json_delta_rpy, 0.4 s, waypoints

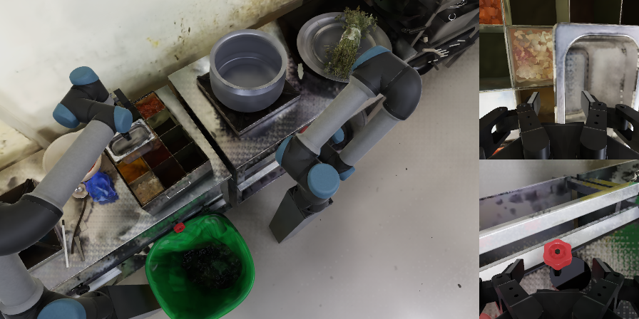R 280 -590 -156, 38 40 -83, 2 90 44, 85. L 537 97 194, -23 -4 -97, -96 -17 23, 51. Camera -156 -51 1214, 34 -18 -92, -47 -88 0

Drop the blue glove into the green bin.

{"right": {"position": {"x": -0.1, "y": 0.1, "z": 0.0}, "grip": 0.99}, "left": {"position": {"x": 7.3, "y": 1.4, "z": 27.6}, "rotation": {"roll": 0.0, "pitch": -0.1, "yaw": 0.0}, "grip": 1.00}}
